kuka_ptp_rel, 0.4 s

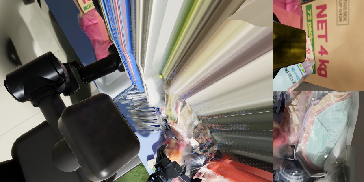R joints 58 -10 -3 -144 -5 30 3, 251 -228 148, 80 12 -59, 16 -99 1, 107. L joints 4 12 -5 -98 34 2 86, 394 440 159, 18 91 -38, 98 -18 3, 72. Camera 160 -32 1087, 10 15 -98, 84 -54 0

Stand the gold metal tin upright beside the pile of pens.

L: PTP_REL {A1 0.70, A2 0.73, A3 0.02, A4 -1.67, A5 0.98, A6 2.06, A7 0.33}
L: GRIP(61.5)
